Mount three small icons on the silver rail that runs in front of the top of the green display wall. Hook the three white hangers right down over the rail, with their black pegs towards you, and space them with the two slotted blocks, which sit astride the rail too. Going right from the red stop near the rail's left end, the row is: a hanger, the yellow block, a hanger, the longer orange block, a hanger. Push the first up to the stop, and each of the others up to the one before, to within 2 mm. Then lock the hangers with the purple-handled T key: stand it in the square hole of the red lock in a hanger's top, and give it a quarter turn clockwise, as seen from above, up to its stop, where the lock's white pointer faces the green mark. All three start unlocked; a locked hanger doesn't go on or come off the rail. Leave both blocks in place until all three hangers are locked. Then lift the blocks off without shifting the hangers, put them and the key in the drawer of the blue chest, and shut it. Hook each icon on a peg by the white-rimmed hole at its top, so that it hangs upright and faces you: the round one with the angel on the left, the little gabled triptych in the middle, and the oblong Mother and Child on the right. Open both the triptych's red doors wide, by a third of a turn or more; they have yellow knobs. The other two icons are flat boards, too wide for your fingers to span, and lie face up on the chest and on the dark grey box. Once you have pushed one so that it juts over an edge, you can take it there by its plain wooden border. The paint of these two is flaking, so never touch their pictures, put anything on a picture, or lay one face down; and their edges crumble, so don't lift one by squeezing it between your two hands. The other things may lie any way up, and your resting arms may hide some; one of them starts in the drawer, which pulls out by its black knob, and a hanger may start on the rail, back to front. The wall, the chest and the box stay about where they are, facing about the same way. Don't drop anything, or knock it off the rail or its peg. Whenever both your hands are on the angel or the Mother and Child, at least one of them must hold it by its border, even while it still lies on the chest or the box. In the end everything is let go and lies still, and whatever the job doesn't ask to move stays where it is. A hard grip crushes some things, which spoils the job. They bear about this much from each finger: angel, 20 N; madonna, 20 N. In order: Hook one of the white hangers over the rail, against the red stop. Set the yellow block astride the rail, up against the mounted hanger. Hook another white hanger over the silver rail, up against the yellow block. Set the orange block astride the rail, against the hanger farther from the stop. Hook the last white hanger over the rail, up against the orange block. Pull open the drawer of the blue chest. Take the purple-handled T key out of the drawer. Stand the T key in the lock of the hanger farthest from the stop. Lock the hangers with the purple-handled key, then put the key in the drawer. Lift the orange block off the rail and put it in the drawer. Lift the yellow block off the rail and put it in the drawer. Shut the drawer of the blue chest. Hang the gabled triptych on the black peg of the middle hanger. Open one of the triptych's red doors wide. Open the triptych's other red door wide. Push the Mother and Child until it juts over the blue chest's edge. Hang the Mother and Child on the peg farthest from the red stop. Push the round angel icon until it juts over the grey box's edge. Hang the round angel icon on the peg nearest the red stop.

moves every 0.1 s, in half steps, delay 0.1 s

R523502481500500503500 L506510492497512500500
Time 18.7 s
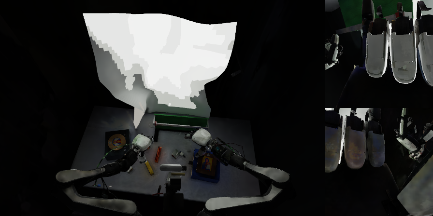C556 R539775370430569480551528419096 L471782364564576490532485594094

R543504459501500504500 L509520486496524501500
R551506457 L503524486497524506500
R552502459 L503524492497522506500
R555498456501500501500 L513524488496526504500
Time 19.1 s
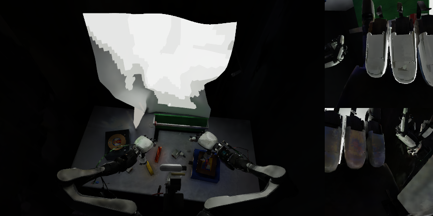C556 R547775365429568481550530419096 L474784361563575479544488589094

R549500462 L510522490498524504500
R552502462499498496500 L513520490498524504460
R558502459497498494500 L517520489497526503460
R553504463496498493500 L514518492497522503460
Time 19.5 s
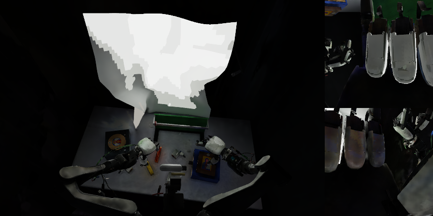C556 R556775357428567481550530419096 L478788357558574466559491580076

R529502481 L520516492500526503464
R507500493 L529516489497530503477
L534518490498534504488
L537516490500536503500
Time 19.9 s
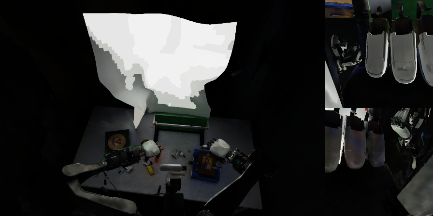C556 R562775353430569479552528419096 L482791353550572452573495568034

R500502497 L541514488500538500500
L544514488500538500500
L546514487499538501500
L548514484497540500500
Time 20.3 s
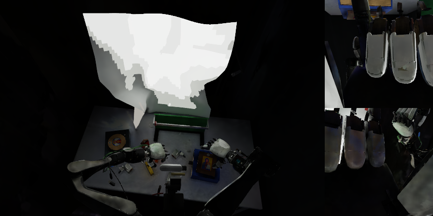C556 R562775353430569479552528419096 L489794349536571439587499549033

L548512484497542497500
L550512483496540498500
L547512483496540498500
L546512481496540498500
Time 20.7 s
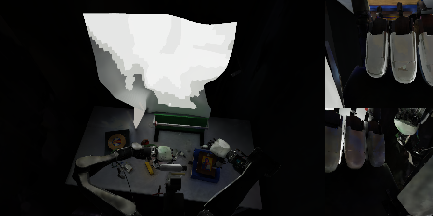C556 R562775353431569479552528419096 L496796345520568430596500528033

L542514480493540498500
L537514481493538498500
L529510489496524498500
L523510489496522498500
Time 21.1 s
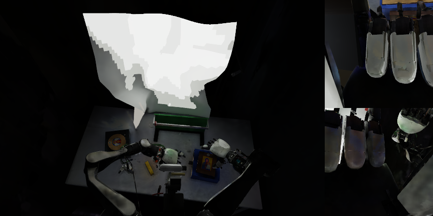C556 R562775353431569479552528419096 L503799341500565424600501500033

L519510488496524498500
L516510490497522500500
L514506492497516500500
L510506493497514500500
